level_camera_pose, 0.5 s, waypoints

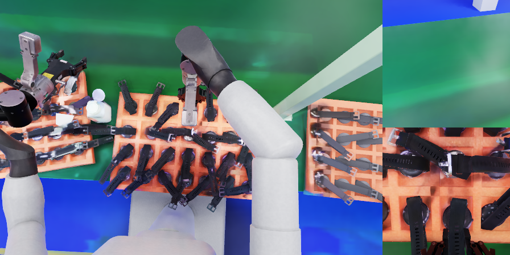R -2 942 212, -1 96 -27, -100 1 7, 21. L -372 861 334, 27 59 76, 95 -3 -32, 71. Camera 1010, 0 99 13, 100 0 0
R499735303499596473400501507021 L407715334527559576595497468071

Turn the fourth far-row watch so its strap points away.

R499739303499596473400500507000
